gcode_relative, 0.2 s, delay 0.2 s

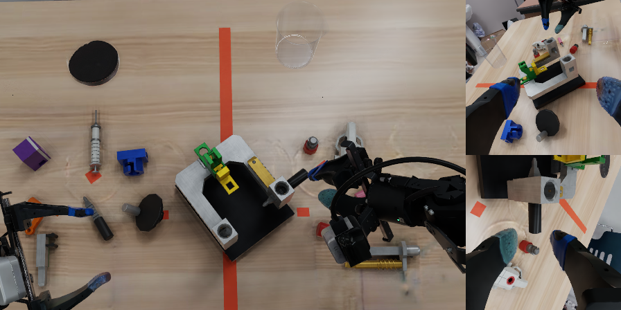R 308 -127 107, 35 65 -68, 58 41 70, 32. L 223 148 197, 27 -95 -16, -93 -21 -30, 69. Camera 129 -4 816, 30 -1 -95, -4 -100 0

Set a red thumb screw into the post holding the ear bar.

T1 G91 G1 X-0.1 Y0.5 Z0.0 A0.0 B0.1 C0.1 S32.2
T2 G91 G1 X0.0 Y0.0 Z0.0 A0.0 B0.0 C0.0 S70.0
